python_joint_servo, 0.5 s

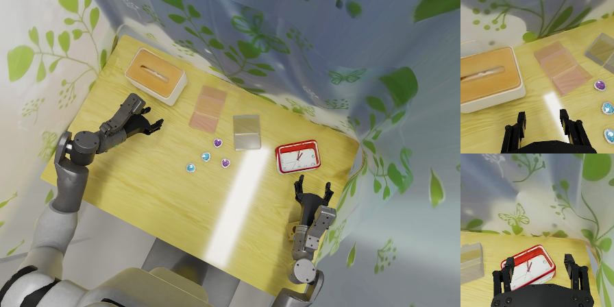R joints -22 9 4 -119 9 25 8, 466 -229 208, 95 15 -28, 16 -99 -1, 72. L joints 9 27 -13 -118 -7 62 -32, 447 305 173, 70 -22 -68, -30 -95 0, 50. Camera 308 -30 1096, 14 7 -99, 43 -90 0
right.servo_j([-0.382, 0.165, 0.065, -2.077, 0.150, 0.435, 0.132])
right.gripper.move(0.072)
left.servo_j([0.149, 0.468, -0.233, -2.051, -0.130, 1.089, -0.565])
left.gripper.move(0.050)

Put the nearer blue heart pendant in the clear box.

left.servo_j([0.112, 0.664, -0.006, -2.083, -0.601, 1.191, -0.125])
left.gripper.move(0.049)
